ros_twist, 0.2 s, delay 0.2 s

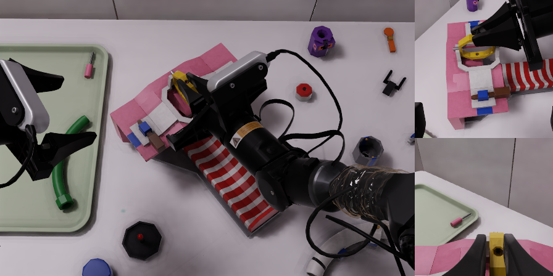R 388 37 172, 76 60 -26, 62 -78 1, 11. L 287 178 277, 45 -70 -56, -85 -53 -1, 87. Camera -28 -8 864, 43 2 -90, 2 -100 -1

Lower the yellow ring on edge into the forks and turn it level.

right_twist: {linear: {x: 0.000, y: 0.000, z: -0.007}, angular: {x: 0.00, y: 0.00, z: 0.00}}
right_gripper: {position: 0.000}
left_twist: {linear: {x: 0.000, y: 0.000, z: 0.000}, angular: {x: 0.00, y: 0.00, z: 0.00}}
left_gripper: {position: 0.086}
